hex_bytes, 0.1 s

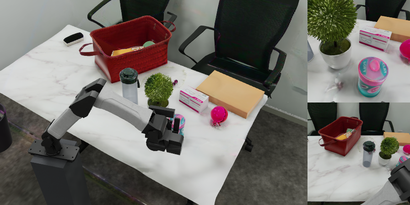R 43 1025 919, 23 38 89, 97 -1 -25, 74. Camera 1120, 0 69 73, 100 0 0

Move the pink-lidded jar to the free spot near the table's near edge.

7EF8327FC80480E80000B
